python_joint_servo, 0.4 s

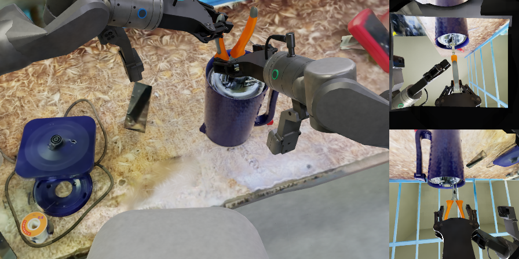R joints 119 55 -89 -117 -36 -37 54, 477 -85 302, 75 33 -57, -41 91 -1, 72. L joints -119 36 92 -86 76 -43 18, 496 -55 362, 36 -80 -47, 91 41 0, 15. Camera 19 6 803, 52 -2 -85, 0 -100 3
right.servo_j([2.072, 0.961, -1.548, -2.039, -0.621, -0.640, 0.951])
right.gripper.move(0.072)
left.servo_j([-2.073, 0.632, 1.606, -1.507, 1.324, -0.753, 0.306])
left.gripper.move(0.015)

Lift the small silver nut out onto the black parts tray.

right.servo_j([2.064, 0.939, -1.550, -2.010, -0.635, -0.641, 0.941])
left.servo_j([-2.071, 0.640, 1.607, -1.513, 1.327, -0.752, 0.307])
left.gripper.move(0.000)
